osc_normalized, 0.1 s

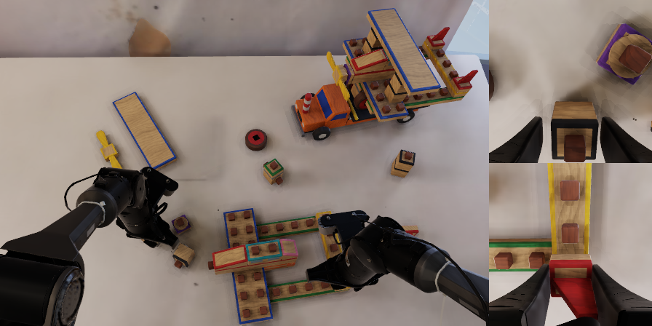R 194 -141 57, 1 0 -100, 14 -99 0, 31. L 294 243 27, -1 0 -100, -55 -84 0, 46. Camera 10 47 845, 48 0 -88, -1 -100 0

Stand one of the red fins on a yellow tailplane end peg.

[-0.010, -0.012, -0.023, -0.012, 0.007, -0.001, 1.00, 0.000, 0.000, 0.000, 0.000, 0.000, 0.000, 0.07]
